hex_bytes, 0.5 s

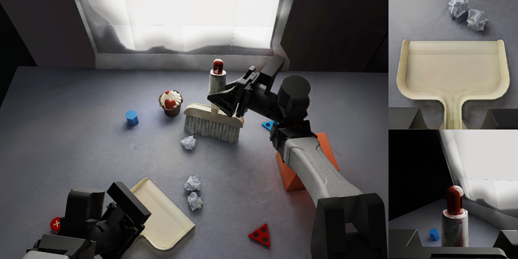R 50 635 503, -85 -2 52, 50 26 83, 32. L -160 750 180, 38 83 40, 71 2 -71, 22. Camera 771, 0 84 54, 100 0 0

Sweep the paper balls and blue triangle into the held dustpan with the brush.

7A87317C67D882F7C0FFF800800800800800800FFF
